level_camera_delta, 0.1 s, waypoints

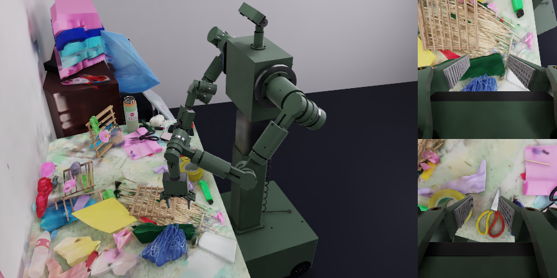R -165 1169 1648, -28 95 -15, -49 0 87, 51. L -124 1137 1165, 1 96 26, 100 0 -5, 74. Base. Head 0 52. Camera 1288, 0 56 83, 100 0 0

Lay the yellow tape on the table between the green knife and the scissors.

R461464539499500500501 L500500500500500500502 B501500500 E500498
